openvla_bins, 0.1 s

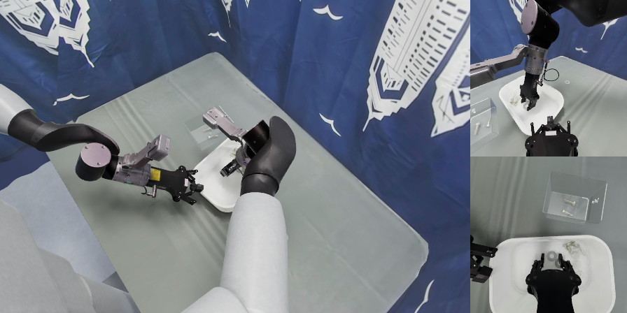R -13 30 836, -29 22 93, 71 -60 37, 38. L -93 82 747, 85 27 46, 2 85 -53, 0. Camera 754, 0 -53 -85

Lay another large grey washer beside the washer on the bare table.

127 129 130 128 128 128 138 128 128 128 128 128 128 0
